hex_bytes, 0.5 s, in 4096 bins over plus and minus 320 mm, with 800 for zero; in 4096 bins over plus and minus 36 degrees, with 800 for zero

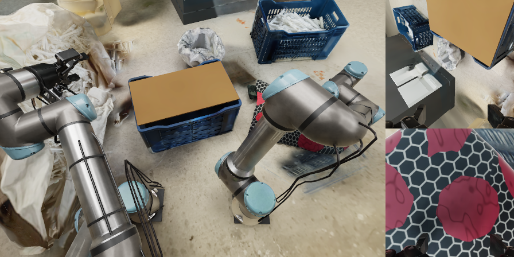R 627 929 599, 1 100 0, -85 1 -53, 87. L -363 497 506, 35 48 80, -61 77 -18, 88. Camera 1038, -1 88 48, 100 2 0

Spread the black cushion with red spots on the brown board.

7FE7FF80A808800800794800800800800800800013
